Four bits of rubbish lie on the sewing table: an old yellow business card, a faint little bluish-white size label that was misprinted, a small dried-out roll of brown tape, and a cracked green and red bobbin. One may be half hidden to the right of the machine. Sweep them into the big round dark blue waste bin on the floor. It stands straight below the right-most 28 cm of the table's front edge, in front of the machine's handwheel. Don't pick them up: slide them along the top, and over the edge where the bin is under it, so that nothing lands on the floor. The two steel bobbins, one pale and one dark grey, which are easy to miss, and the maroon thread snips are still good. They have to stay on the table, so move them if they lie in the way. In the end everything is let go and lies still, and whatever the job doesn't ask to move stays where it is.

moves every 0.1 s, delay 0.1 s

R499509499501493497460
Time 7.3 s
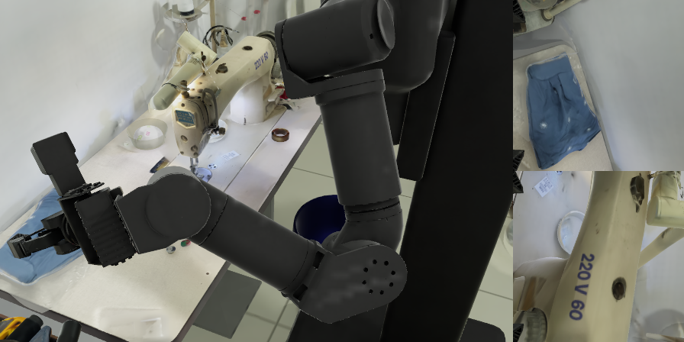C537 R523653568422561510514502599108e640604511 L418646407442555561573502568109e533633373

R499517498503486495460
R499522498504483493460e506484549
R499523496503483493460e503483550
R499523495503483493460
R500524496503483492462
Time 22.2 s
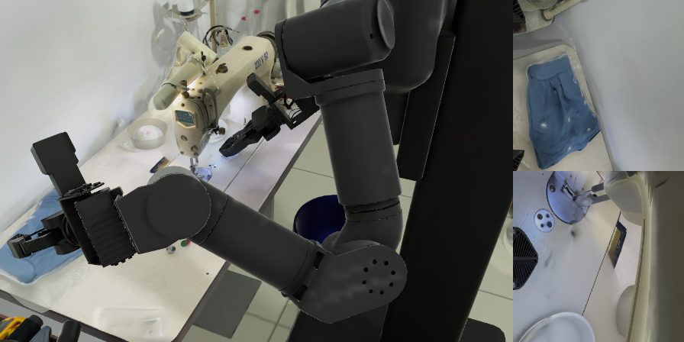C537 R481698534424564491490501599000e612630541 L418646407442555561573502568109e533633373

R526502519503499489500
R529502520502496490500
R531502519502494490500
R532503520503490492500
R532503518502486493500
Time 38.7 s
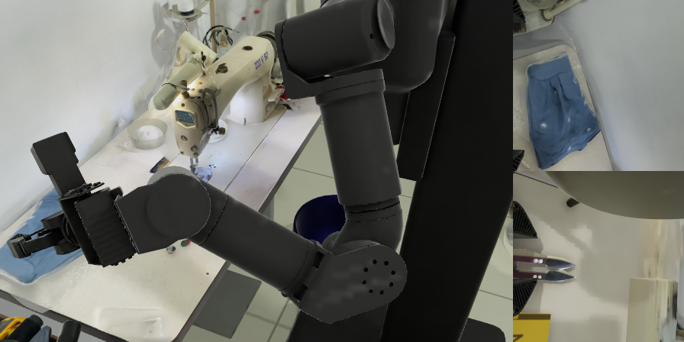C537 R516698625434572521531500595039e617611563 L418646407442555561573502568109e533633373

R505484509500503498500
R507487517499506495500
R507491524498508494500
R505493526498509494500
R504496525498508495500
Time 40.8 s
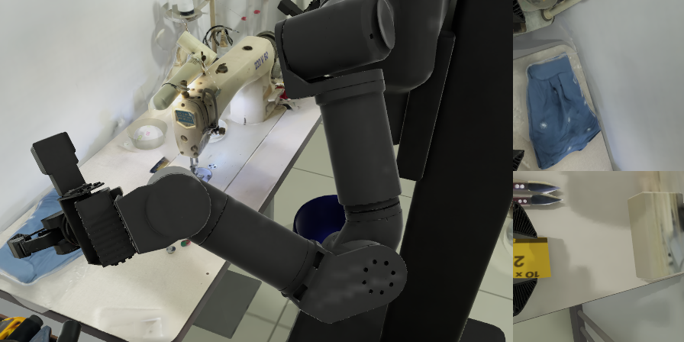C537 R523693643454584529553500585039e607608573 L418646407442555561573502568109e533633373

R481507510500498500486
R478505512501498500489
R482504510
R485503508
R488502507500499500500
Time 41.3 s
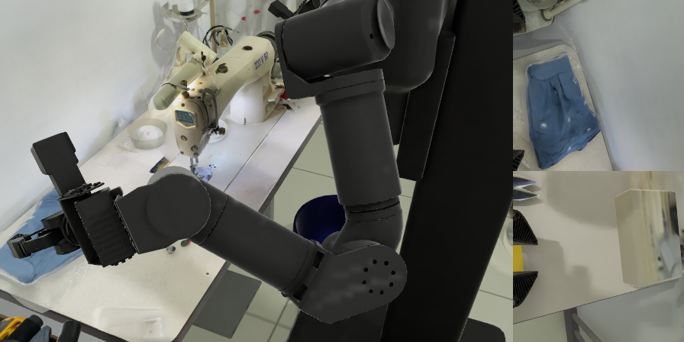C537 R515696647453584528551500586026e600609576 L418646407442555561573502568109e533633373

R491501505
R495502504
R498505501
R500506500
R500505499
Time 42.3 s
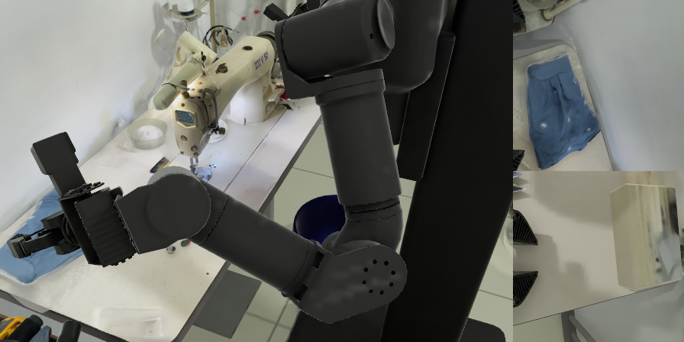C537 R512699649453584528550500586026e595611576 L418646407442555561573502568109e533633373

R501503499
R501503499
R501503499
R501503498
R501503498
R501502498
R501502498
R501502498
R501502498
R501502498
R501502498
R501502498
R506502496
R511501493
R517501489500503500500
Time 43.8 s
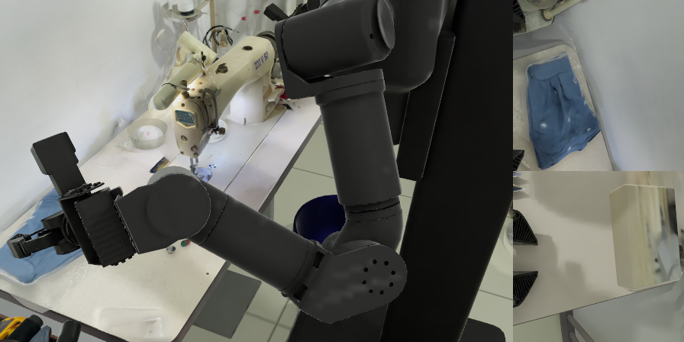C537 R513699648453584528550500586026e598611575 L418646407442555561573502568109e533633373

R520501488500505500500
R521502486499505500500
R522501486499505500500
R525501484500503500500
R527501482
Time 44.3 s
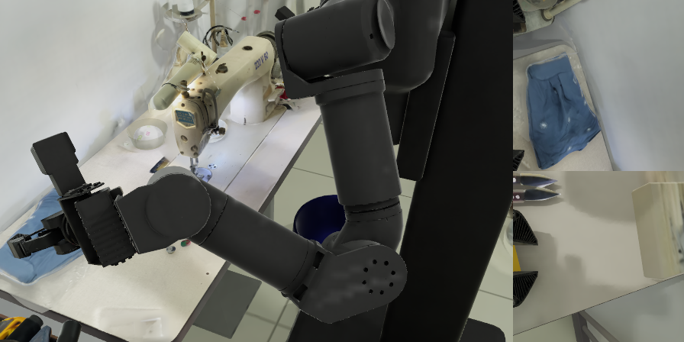C537 R523699642454583532557500582026e608612569 L418646407442555561573502568109e533633373

R529501481
R529501481
R529502482
R529501482
R530501481
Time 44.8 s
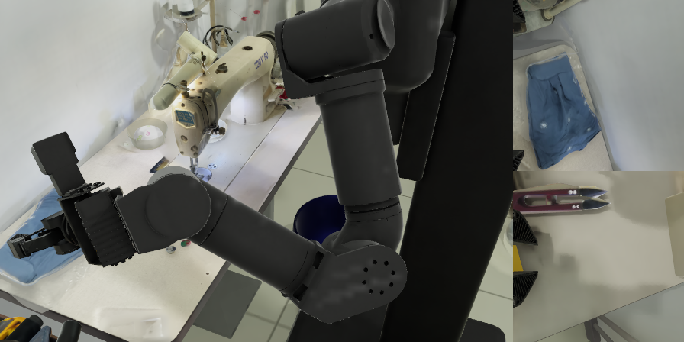C537 R536699633454583532557500582026e620610560 L418646407442555561573502568109e533633373

R530501481
R529501482
R529501482
R529501482
R529501482
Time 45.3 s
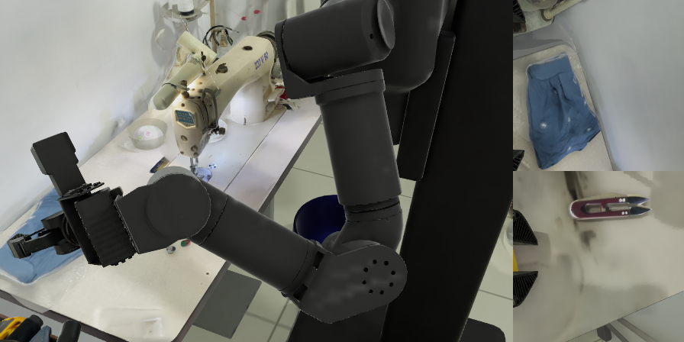C537 R549699623454583532557500582026e630606550 L418646407442555561573502568109e533633373

R526501484
R524500485
R523500485
R523499485
R524494485
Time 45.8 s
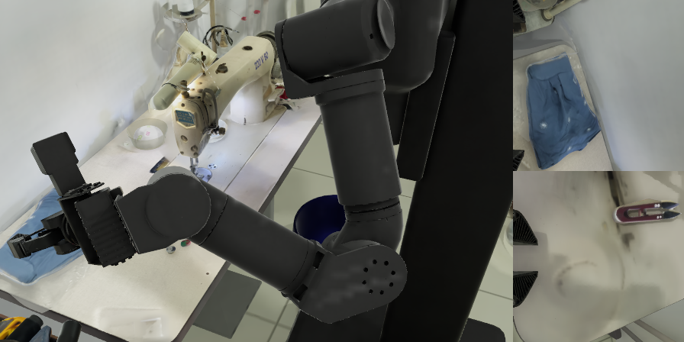C537 R559699616454583532557500582026e637602542 L418646407442555561573502568109e533633373

R522491486
R514491492
R504478491500493500500
R499464487500486500500
R499474494502490499500
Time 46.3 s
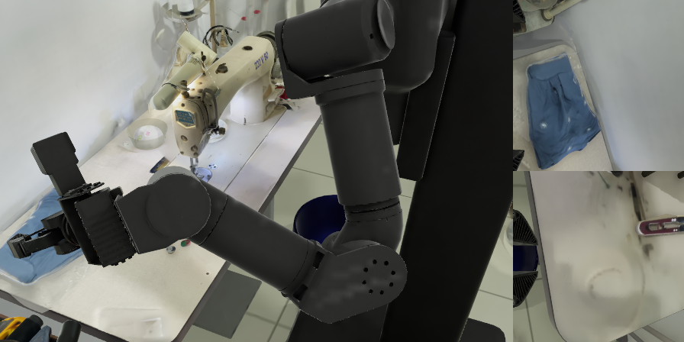C537 R566691608452584526549501587026e642594535 L418646407442555561573502568109e533633373

R501491499501497499500
R498498501
R497498501
R497497502
R497497502
R498498501
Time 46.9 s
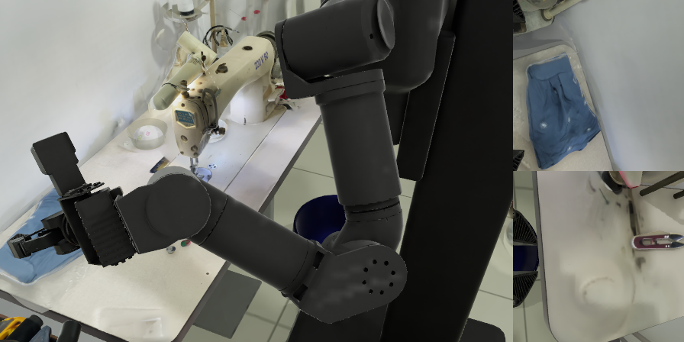C537 R567688608452584526547500588026e644589535 L418646407442555561573502568109e533633373

hold
hold
L510509507499503499460
L520518514497506498460
L526524518497507497460
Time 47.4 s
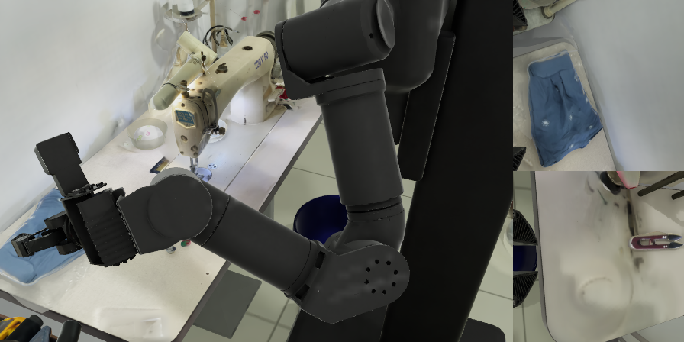C537 R566688608452584526547500588026e644589535 L421649409445557561576503565089e536633373

L519517512498505498460
L519517512498504498460
L522520515497506498460
L527524518497507498464
L519517512498505498478
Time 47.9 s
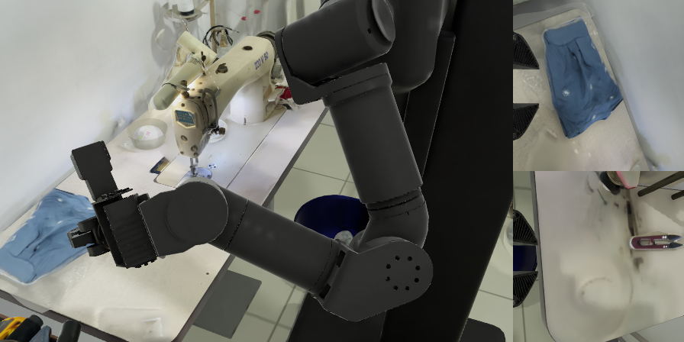C537 R566688608452584526547500588026e644589535 L432659417453561564582504557024e544631373

L519517513498505498489
L522519515497506498500
L527523518497507497500e515488491
L519516513498505498500e510490491
L520517512498505498500
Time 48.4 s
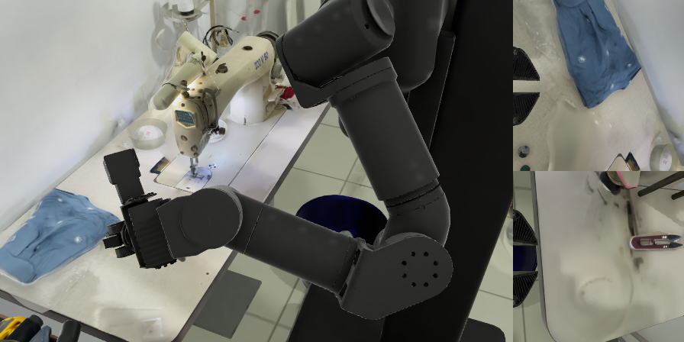C537 R566688608452584526547500588026e644589535 L442668423461565565587503549013e550628371

L522519515498506498500
L526523518497507497500
L519516513498505498500
L519516513498505498500
L522520515497506498500
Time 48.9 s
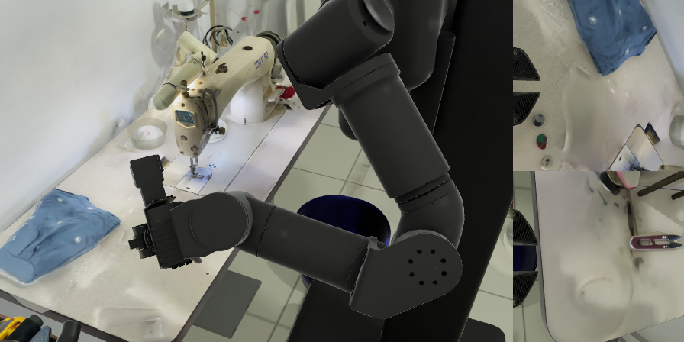C537 R566688608452584526547500588026e644589535 L451676429469569565591502541013e554625369

L526522517497507498500e504491492
L519516512498505498500e502493493
L517515509499504498500
L515513509499504499500
L514513508498503498500
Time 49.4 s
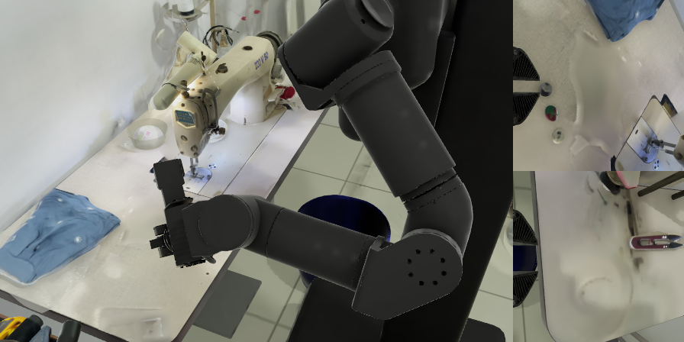C537 R566688608452584526547500588026e644589535 L461684436476572566594501533013e555623367

L511510507498503498500
L509508506
L507506505499502500500
L506506503
L505505503500501499500
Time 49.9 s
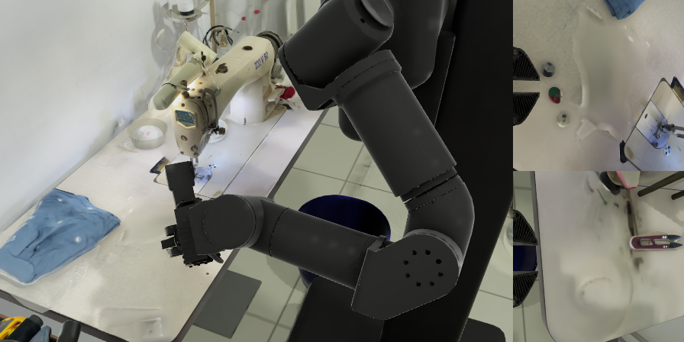C537 R566688608452584526547500588026e644589535 L464688438479573565596501529013e555622367

L505505502500501499500
L505504502499502499500
L505504502
L504503502
L502502502
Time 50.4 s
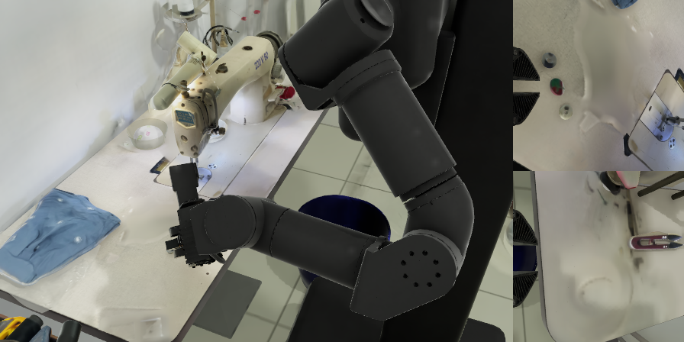C537 R566688608452584526547500588026e644589535 L467690439482574565596500528013e555622366

hold
hold
hold
hold
R500500500500500500488 L497507506500503500500
R500500500500500500488 L494513512500505500500
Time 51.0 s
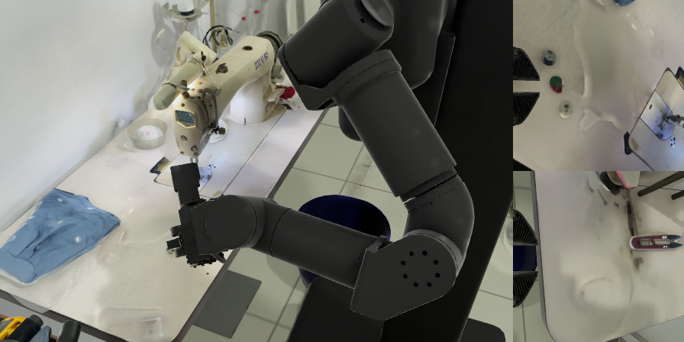C537 R566688608452584526547500588024e644589535 L467691440483574565596500526013e553623367

R500500500500500500491 L493515515500506500500
L493515517500506500500
L495512512500504500500
L497509508
L495505514500508500500
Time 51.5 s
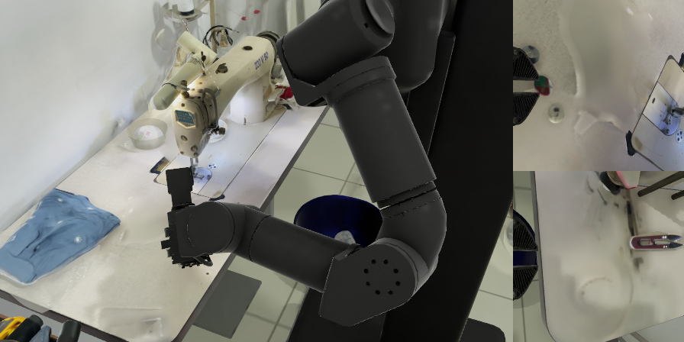C537 R566688608452584526547500588015e644589535 L464698447487574566598500519013e543627368

L490501524500515500500
L486498524500518501500
L488499520500519501500
L492500516500519501500
L493500515500519501500
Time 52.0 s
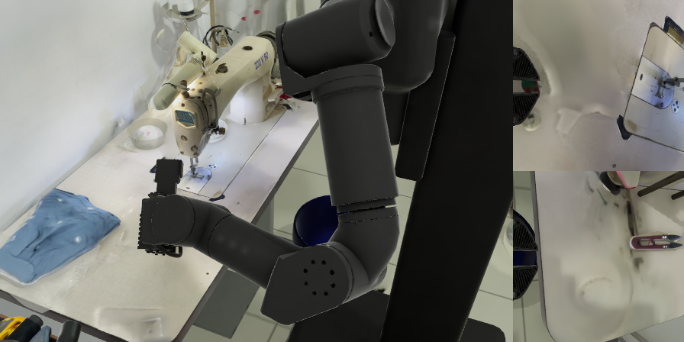C537 R566688608452584526547500588015e644589535 L461698457508574566599500488013e526630369

L497500514500518500500
L498499514500518500500
L502499514500519500500
L503500513500519501500
L507500513500518501500
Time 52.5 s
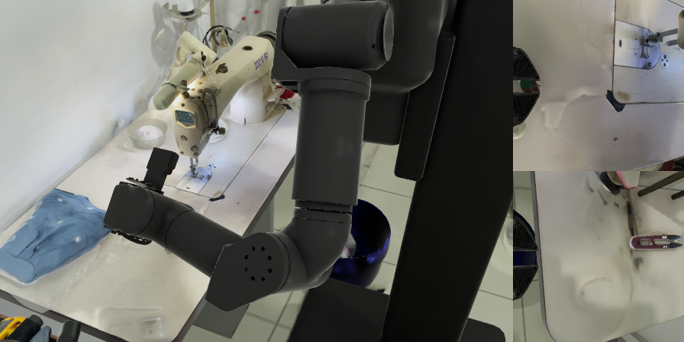C537 R566688608452584526547500588015e644589535 L462698464530574560590500456013e510631374

L509500512500518500500
L512500514500519500500
L514500516500519500500
R491501487500493500500 L520499520500515500500
R483501474500487500500 L523499522500512500500
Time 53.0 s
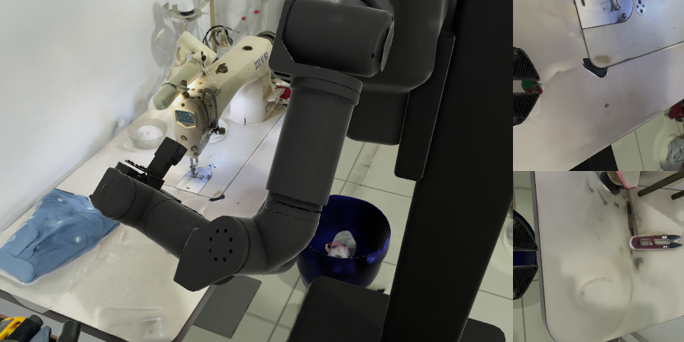C537 R565688607451584524544500590015e644589536 L469698471547574547572499430013e501633381

R485502474500488500500 L521499518501509500500
R486502474500488500500 L521498518501504500500
R483502471500486499500 L525499520
R485502474499488499500 L525499518
R485502474499488500500 L524499516501499500500
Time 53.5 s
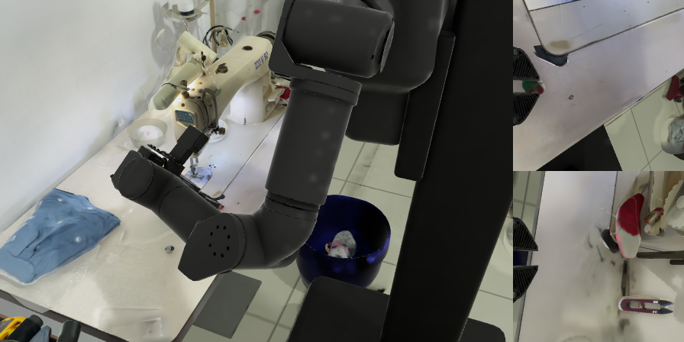C537 R556688593447584512522500597015e644585539 L481698480551574544566500425013e502635385

R484502471500486500500 L524499517500497500500e512504498
R486502474500488500500 L524499516501497499500e511503499
R485502474500488499500 L521499515501495500500
R483502471500486499500 L521500515500491500500
R484501474499488500500 L521498514500493499500
